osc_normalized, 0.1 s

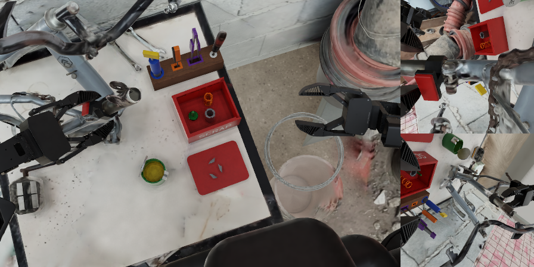R 333 -234 210, 45 89 -13, 76 -30 57, 62. L 426 155 324, 31 -81 -50, 93 14 35, 47. Camera 160 53 1041, 22 -8 -97, -33 -94 0

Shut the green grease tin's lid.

[0.000, 0.000, 0.000, 0.000, 0.000, 0.000, -0.32, -0.036, 0.086, 0.056, -0.028, 0.040, 0.029, 0.94]
